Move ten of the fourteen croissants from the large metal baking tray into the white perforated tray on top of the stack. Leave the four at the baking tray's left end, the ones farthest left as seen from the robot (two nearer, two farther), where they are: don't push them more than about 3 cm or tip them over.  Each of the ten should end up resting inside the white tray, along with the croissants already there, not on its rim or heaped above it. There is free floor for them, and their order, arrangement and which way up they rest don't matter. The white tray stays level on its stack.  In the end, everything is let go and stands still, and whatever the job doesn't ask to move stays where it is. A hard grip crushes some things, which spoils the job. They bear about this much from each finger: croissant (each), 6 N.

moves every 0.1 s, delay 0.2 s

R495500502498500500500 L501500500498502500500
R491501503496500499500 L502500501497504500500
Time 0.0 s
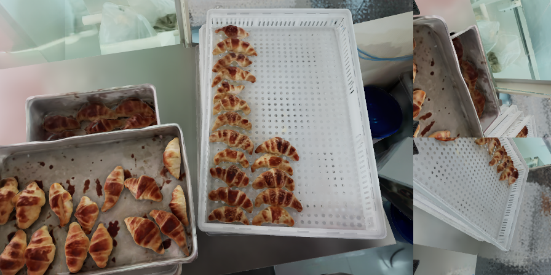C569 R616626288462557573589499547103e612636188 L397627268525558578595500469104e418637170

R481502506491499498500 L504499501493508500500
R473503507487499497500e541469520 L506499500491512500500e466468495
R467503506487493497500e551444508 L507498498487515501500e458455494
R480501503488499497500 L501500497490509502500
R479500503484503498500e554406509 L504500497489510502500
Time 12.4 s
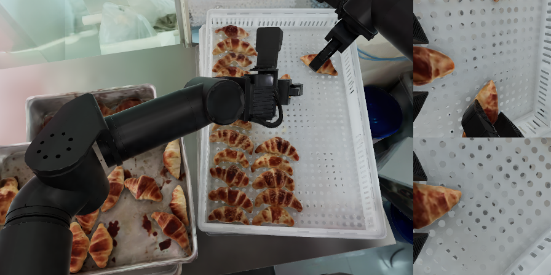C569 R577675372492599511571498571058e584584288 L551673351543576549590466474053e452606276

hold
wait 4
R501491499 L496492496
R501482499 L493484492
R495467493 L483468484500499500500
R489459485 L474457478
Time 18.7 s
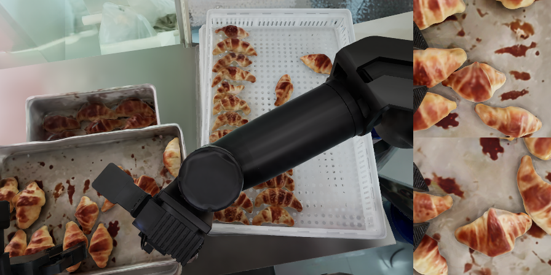C569 R478665264487599509560500580034e561579290 L432665252517594530597480509037e393579163

R501486500 L500486500
R501472503 L503473502
R501460506 L506464503e500498501
R505461512 L512467506e496498506
R510467515 L516472509
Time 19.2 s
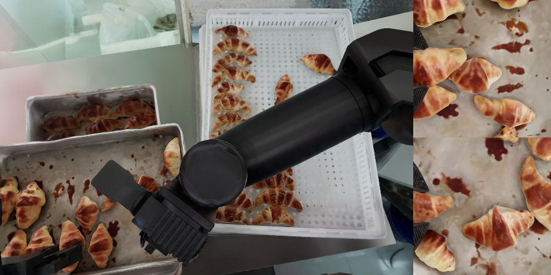C569 R480659264489599508560500580034e563576290 L433658252517594529597479510037e393578163

R506480511 L513485505
R500490505 L505496502
R498496500
R497496500
R497496500
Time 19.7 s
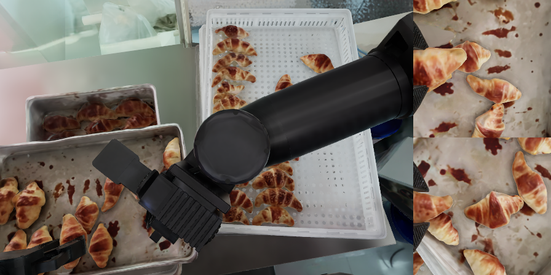C569 R483650268488599509560500580034e568570289 L438649254517594530597480509037e391577165

R497496501
R498497501
R499498500
hold
hold
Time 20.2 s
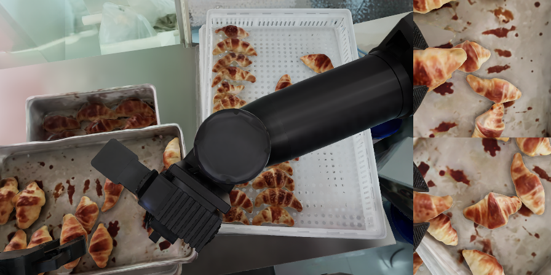C569 R483649268488599509560500580034e569569289 L438649254517594530597480509037e391577166

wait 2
R506501505499501499500 L510500503500503500500
R513501511 L520500506501506500500
R526503524 L541500512503513499500
R537504533498502499500 L556500518504518499500
R546505539497503499500e544493493 L568500520504522499500
R549505544498504499500e544492490 L573501521505523498500
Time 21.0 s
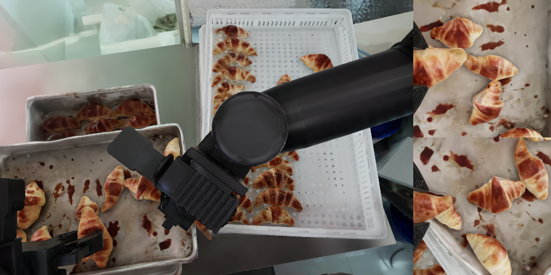C569 R490649274488599508560501580034e576569288 L448648258520593531598480498037e387578177

R552504547498504498500 L576501520505523498500
R552505545497504499500 L575502519504523498500
R551505545498504499500 L575503521504523499500
R551506544497504499500e524500490 L574503522505522500500
R550505543497503499500e518499492 L575503522505521500500
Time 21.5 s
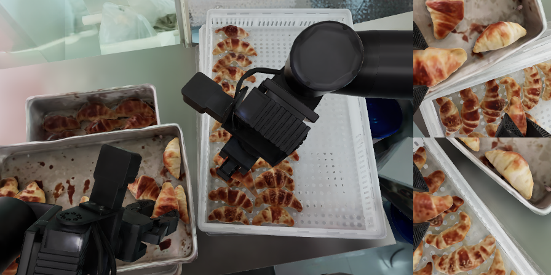C569 R514651294490599504563503577034e595568284 L483649270533590529590480461037e384585224

R553504545498504498500 L574504522506520500500e556499577
R551504544497504499500 L574505523507519501500e561492567
R549504543497504500500 L572505523508518501500
R548507541497504500500e503507500 L572506524508517501500
R546509540496504500500e501498499 L571507523508517502500
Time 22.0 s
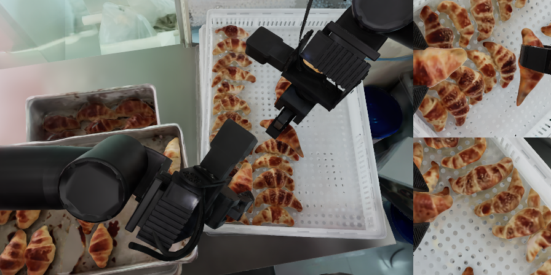C569 R541653316493600500566505575034e603571281 L519651281542587526572486432037e409589262

R543512536497503499500 L567511521508515501500
R541516534497503499500 L562515519507514500500
R531526524497502500500 L550525515505512500500e549499512
R525533517e495498502 L541530513505510500500e541504507
R517537508498501499500e493500503 L526536509504508501500
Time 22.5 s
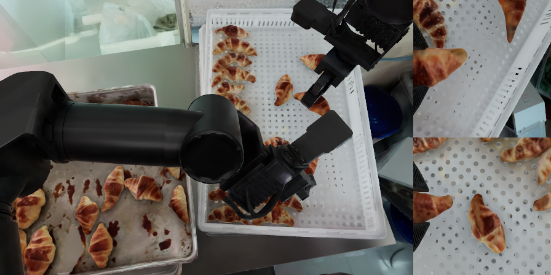C569 R562659335492600496570508571034e604573281 L552656292549584525551496414037e439588278

R516534505499502497500 L517539504502506500500
R507526501 L507533501500503500500
R504520499 L502524500
R503511500499500500515 L501512501500501500515
R502506499499500500515 L500506500500501500515
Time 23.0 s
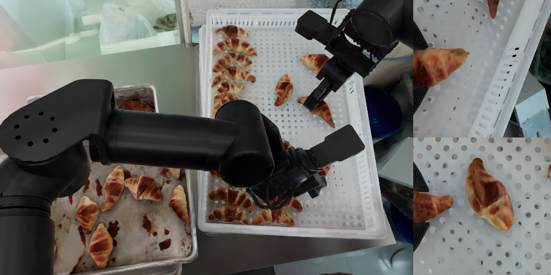C569 R567673339493600495571509570034e602576282 L563672295552582523541500409037e450593279

R502503499499500499512e497495501 L500502501500500500512e500508498
R502503499499500499505e497495501 L499501501500500501505e500508499
R504501500 L499501501
R503501500 L499501503
L499501502
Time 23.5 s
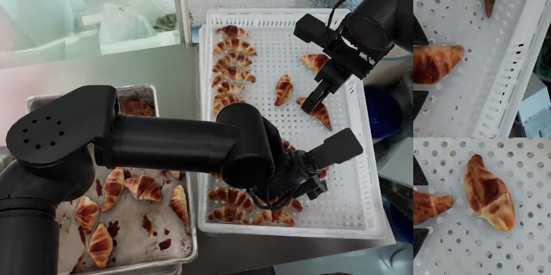C569 R567675339493600494571509570048e601576283 L563674294552582523540500408051e451596278

hold
hold
hold
hold
hold
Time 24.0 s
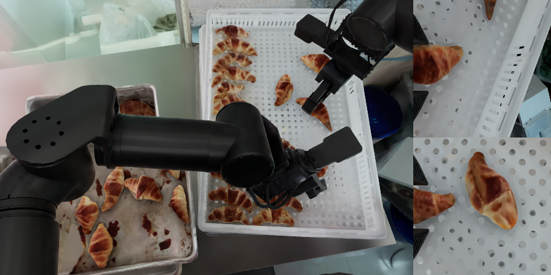C569 R568676339493600494571509570048e601575282 L563674295552582523540500408051e451596278

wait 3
R500490500 L495490497
R501480501 L491481495
R492464497501500501512 L477466492500498500500
R485455492501499501512 L465457490499496501500
R466458484502498502510 L452459487498492503500
R454466478503498502500e496477497 L444466486498488504500
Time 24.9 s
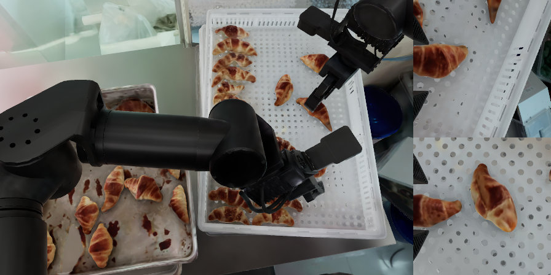C569 R566666337493599493571510569054e601571282 L557665291551583522541499409051e444593278

R444477470502497504500e494478498 L435478481496483505500
R445483470503496503500 L430485479495480506500
R443492466503496504500 L427493476493479506500
R441496464502496504500 L426496476492478506500
R442499463502496504500e483485502 L426499475491478505500
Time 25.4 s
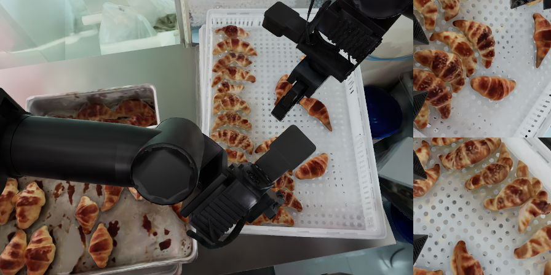C569 R540653324486599496568512572061e598562281 L527653282536589528565498424051e422586271

R440499463502495504500e479485503 L426499475491477504500e445483453
R442499462502495503500 L425499475490476504500e445480443
R440499462502495504500 L425497477491477504500
R440499461502495504500 L426497477491476502500
R438499461502495505500 L426498476490476501500
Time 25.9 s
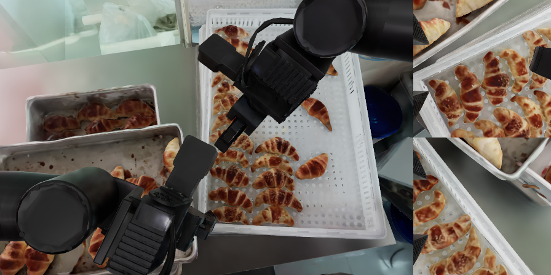C569 R509652306478598499563515576061e589557283 L490652269518596522589494455051e396582249

R440501461502495505500 L428499476490475500500
R442502462501496505500 L430500477490475499500
R452503467500496504500 L441503480491478499500
R461504473501496503500 L451505486493480499500
R473505483501497502500 L468507489495486498500
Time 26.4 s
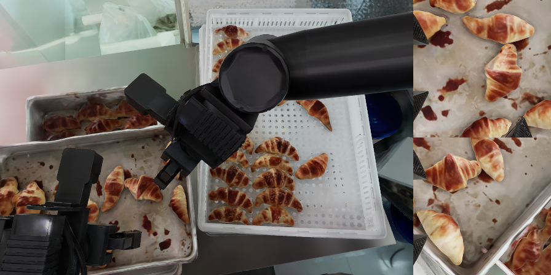C569 R479652289470595501557517581061e574557286 L456652257510599510599491493051e380583208

R482506487 L480509492496490499500
R492503495 L492506496498495499500
R497501498e502507502 L497502498
Re504506502
hold
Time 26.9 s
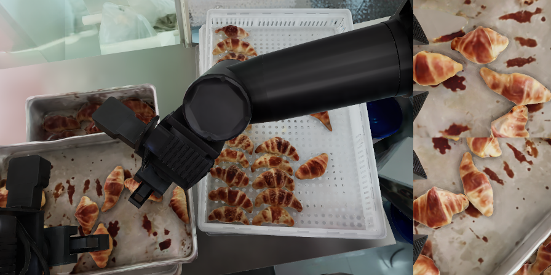C569 R469654283468595500554517583061e565560287 L444655253510599505599489512051e381585192

hold
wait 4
R498505500500499501500 L502505500499501500500
R496510501500497501500 L503511501499502500500
R494518500 L503518501
R493523500500498500500e492522504 L503521500500502500500
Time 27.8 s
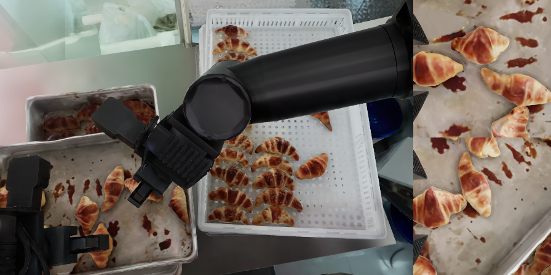C569 R468655283467594500552518583061e565562288 L444656254511599505599489512051e381585192

R494522498499499500495e494524504 L503519499499501500495
R494517496498500500495 L503517499499500501495
R495511498499500500495 L502512500500500501495
R497508499500500500495 L502508498500501500495
R499506499500500500495e501511501 L501504499500501500495
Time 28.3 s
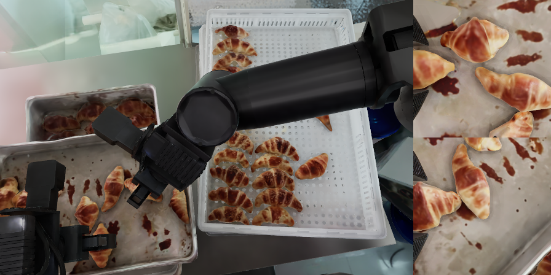C569 R465663283467594499550518584057e562570289 L445665254510599505599490511048e381585195

R500503499500500500495e501509501 L501502499499501500495
R500501498499500500495 L501501499499500500495
R500500499500500500495 L501501499500500500495
R500501499500500500495 L501500499500500500495
R500501499500500500495 L501500499500500500495
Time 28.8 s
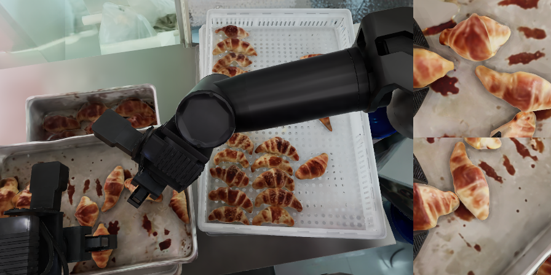C569 R464665283467594500550518585051e562573289 L445666254510599504599489510043e381585196

R500500499500500500495 L500500499500500500495
R500500499500500500495 L500500499500500500495
R500500499500500500495 L500500500500500500495
R500500500499500500508 L500500500500500500508
R501493500 L500493500
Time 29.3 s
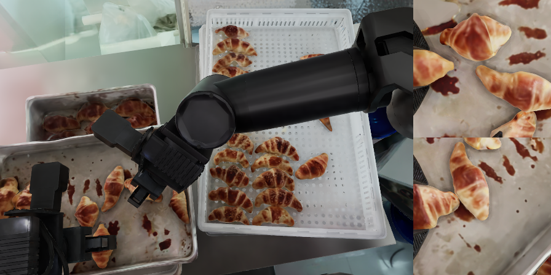C569 R464665283466594500550518584048e562572289 L445666254510599504599489510038e381585195

R501486500 L500485500
R502472504 L503471504
R504462506 L506461507
R509462512e514485498 L511463511
R513469515e517489499 L515469514
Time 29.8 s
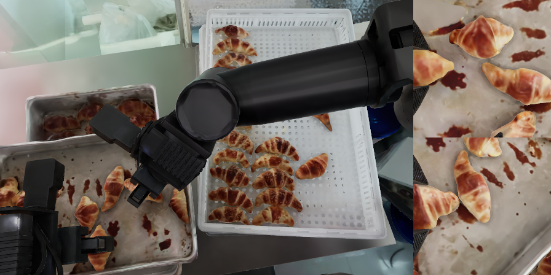C569 R466658283467594498550520584048e564569289 L446659253511599502599489511038e381585196

R508483510 L511483510
R501492505 L504493506
R499497501 L500498502
R499498501 L500499502
R499498501
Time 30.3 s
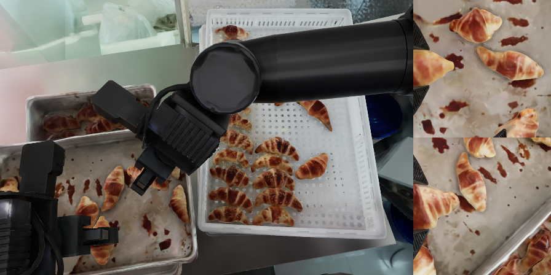C569 R469649286467594499550519584048e568565288 L450649256510599504599489510038e380583201

R499498501
R499498501
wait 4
R508501505501502499500 L509500505501501499500
R515501511501504499500 L518501509502502499500
R531503523500507497500 L536502517504505498500
R544505532500510496500 L550503523505506496500
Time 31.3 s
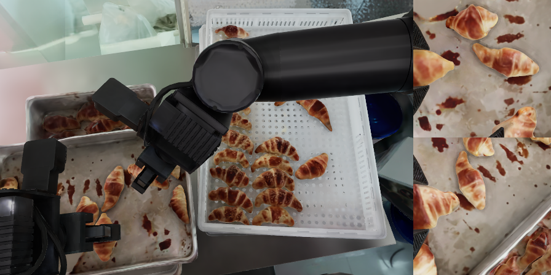C569 R471648288467594500552518584048e570565288 L452649258511599505599489510038e381583205

R553505540501513495500 L561504527505508496500
R557506541500514495500 L565505528505509496500
R558506542500514495500 L567505529505509495500
R559506544500514495500 L566506529505509495500
R558505543499514495500 L566506530506509496500e542495563
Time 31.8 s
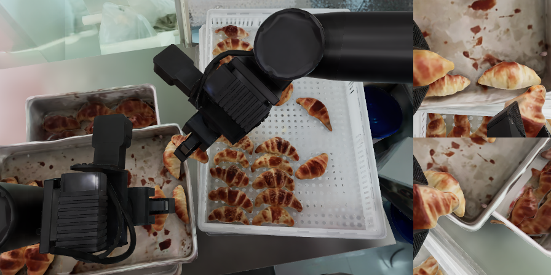C569 R494650304474596506568514572048e585564286 L479650273519597514598481500038e387581234

R559505543499514495500e521494491 L566505530506508495500e546495557
R559505543499514495500e516493492 L565504531506508495500
R560504544500514495500 L565505532505508495500
R559505544499514495500 L566506531505508495500
R559505543498514495500 L566505530505508495500
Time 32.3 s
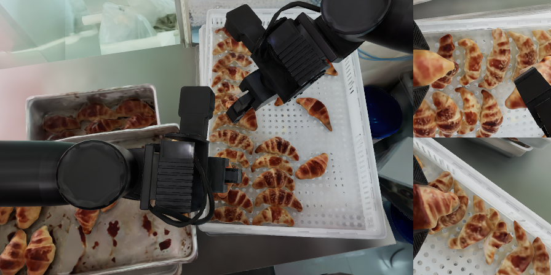C569 R522652325483598509584509554048e596562282 L512652289530593522595473484038e408580262

R558506543498514495500 L566506530505509495500
R558508542498514495500 L566506531505509495500
R553514537498512496500 L561511529505507495500
R548518533498511496500 L557515527504507495500
R539526526498510496500 L547525520503507496500
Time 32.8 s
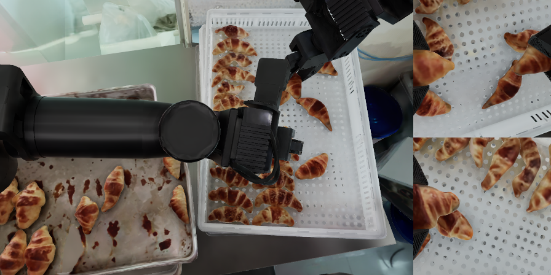C569 R551654346492599509594504533048e595565283 L544654306543587526588466468038e433583276

R532532522498509496500 L539529518503505497500
R522538512498506497500 L525537510501504498500
R514539506499505498500e483520506 L516539506501503499500
R508531502499503499500 L506533502
R509522500 L504524499e504522497
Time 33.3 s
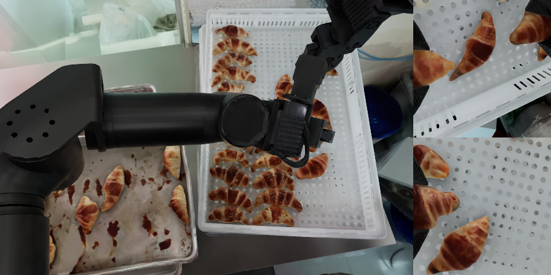C569 R566665357498600508598501520048e586573287 L564664315551582527582462458038e451588279

R505512500499500498516 L501512499499500499516e499519497
R502507499499500499516 L500507497498500499516
R501503499500500499513 L499503499499500500512
R502502499500500499505 L499502500500500500505
R502502499
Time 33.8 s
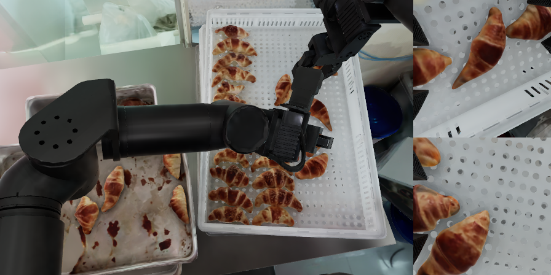C569 R567674358499600506598500518061e582577289 L566673316552582526582462457051e453596278

R501501500
R502501499
R501501499
hold
hold
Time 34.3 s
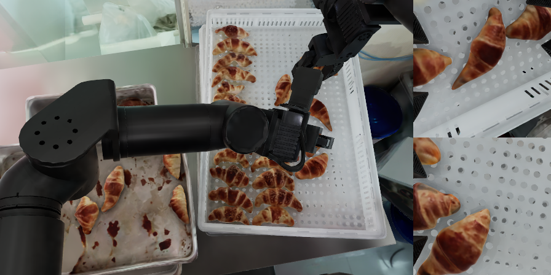C569 R568674358499600506598500518063e583577288 L566674316552582526582462457053e453596278

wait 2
R500497500 L496491498
R500494499 L491481496
R500486500 L478466494500499500495
R500481500 L468457491500499501495
R500474500 L454459490500498503495
R501470499 L445466488499497504500e451484489
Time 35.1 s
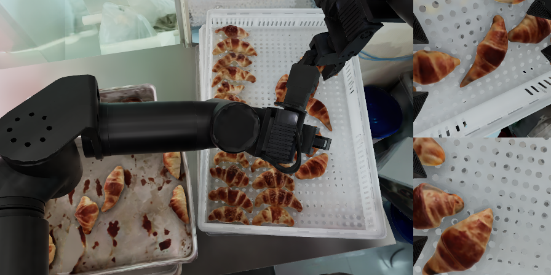C569 R568672357500600506598499518063e584575288 L560666312551582525582462457052e445592278

R502469499502498502500 L435477486498496506500e447487483
R503470498503497503500 L430484484498496507500
R507472494505494504500 L428490483498496508500
R508473491506491506500 L427493484497495508500
R509475487507488508500e549479473 L426496483497495508500
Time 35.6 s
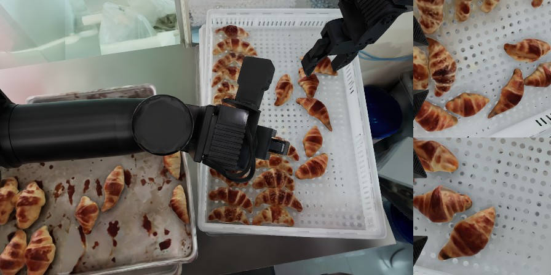C569 R570659355498600508598501521063e592568285 L530654304541588525588469463048e422585271

R509477486508486510500e548484469 L426497483497495509500
R512480484508485510500 L427497482497496509500e459484460
R513482484508485510500 L427496483497496508500e462484457
R509483485507485510500 L426495484498495509500
R507485486506487510500 L426496484498495509500
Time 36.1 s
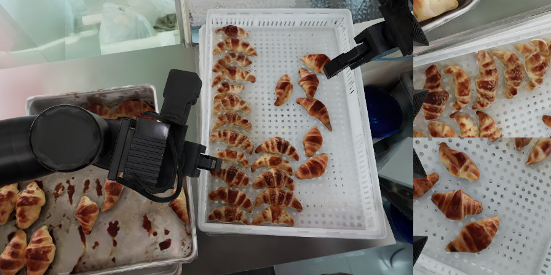C569 R576650349481597518590510543063e614561271 L494653294526594521593481470048e400579254

R506487489505489508500 L430498483497496508500
R507489491504490507500 L431499484497495508500
R506492493503492506500 L443501487497496507500
R506495493502494504500 L453504490498496506500
R503496495502496503500 L469506494499497504500
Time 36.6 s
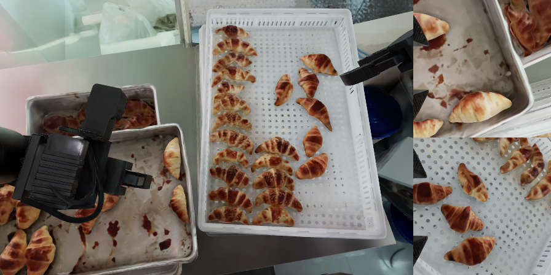C569 R580644343463591520576517563063e627564258 L459653285510598517597495476048e386577233

R502496497501497502500 L480507496499498503500
R502498499 L491504498
R501498501 L496502500
hold
hold
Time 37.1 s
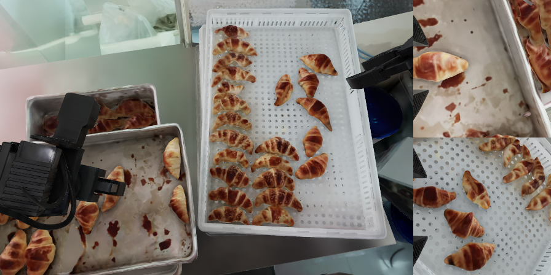C569 R581643341458589519571519567063e630565255 L448655283504599515598499479048e383579226

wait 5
L500505501
L500510502
L502517502
L502521503
L502520501499500500495
L502516501499500500495
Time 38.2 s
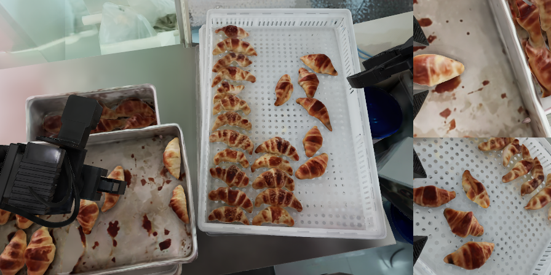C569 R581643341458589519571519567063e630565255 L447660284503599516598500479048e384580227

L502511500500500500495
L502508500500500499495
L502504499500500499495
L501501500500500500495
L500500500500500500495
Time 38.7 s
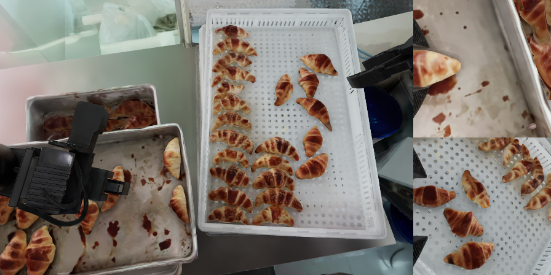C569 R581643341458589519571519567063e630565255 L448666285503599515598500479042e384581228

L501500500500500500495
L501500500500500500495
L501500500500500500495
L501500500500500500495
L501500500500500500495
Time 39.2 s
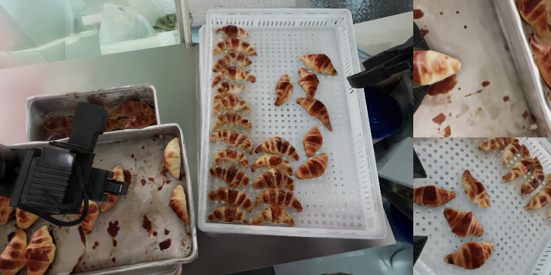C569 R581643341458589519571519567063e630565255 L448666285503599515598500479037e384581228

L500500500500500500495
L500500500500500500495
L500500500500500500495
L500500500500500500508
L500492500
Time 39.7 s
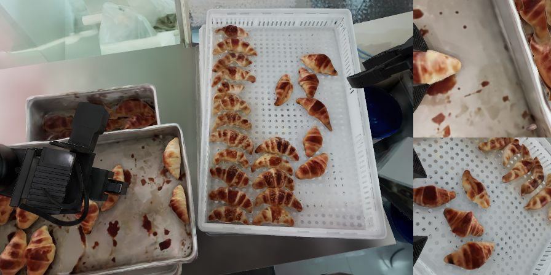C569 R581643341458589519571519567063e630565255 L448666285503599515598500479033e384581228

L500484500
L503470503
L506461505
L513462509
L517468511
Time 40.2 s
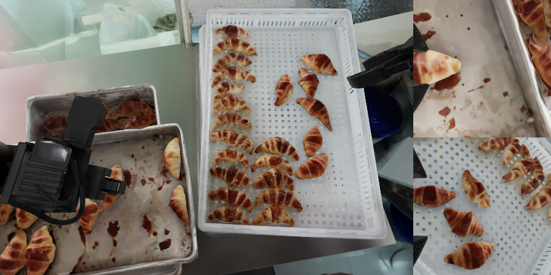C569 R581643341458589519571519567063e630565255 L449659284503599514598500480033e384579229

L512482508
L504493506e502491504
L499498503e501494501
L498497503
L499498502
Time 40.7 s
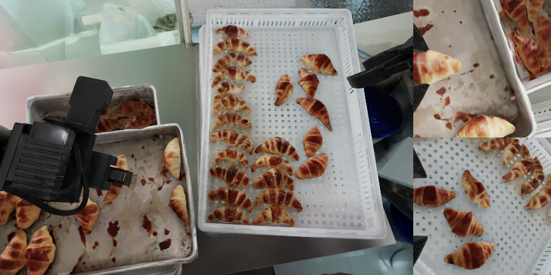C569 R581643341458589519571519567063e630565255 L454649286503599515598500479033e386575233

hold
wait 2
L508500504500499499500
L517501507500499498500
L537503513500499496500
L551504518501499494500
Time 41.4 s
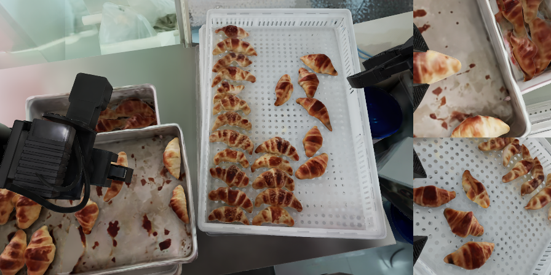C569 R581643341458589519571519567063e630565255 L455649288504599516598500480033e387574235

L561505521501500494500
L565505523501500494500e534490547
L568506523501500493500e538492547
L567505523501499494500
L567505523501499494500
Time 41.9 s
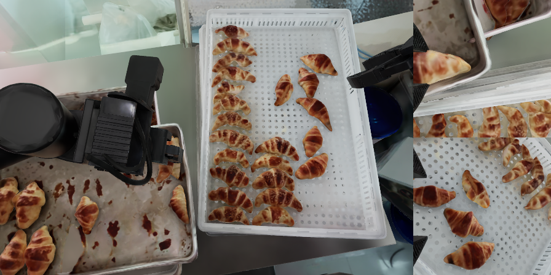C569 R581643341458589519571519567063e630565255 L482650298514597518598489483033e399572252

L569506521501500493500
L569506522501499493500
L569506522501499494500
L569507522502500494500
L569508521502500493500e550523521
